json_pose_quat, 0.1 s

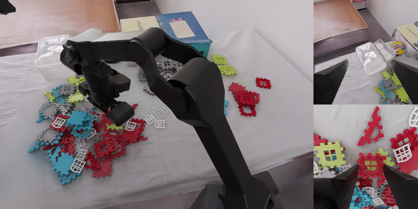R 221 34 34, 2 -1 -100, -57 -82 0, 43. L 353 345 278, 76 2 -65, 1 -100 -1, 86. Camera -97 -156 501, 63 9 -77, 15 -99 1
{"right": {"position": [0.221, 0.034, 0.034], "rotation": [0.003, 0.954, -0.301, 0.010], "gripper": 0.043}, "left": {"position": [0.353, 0.345, 0.278], "rotation": [0.009, -0.908, -0.003, -0.418], "gripper": 0.086}}

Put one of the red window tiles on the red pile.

{"right": {"position": [0.222, 0.033, 0.054], "rotation": [0.002, 0.954, -0.301, 0.011], "gripper": 0.034}}
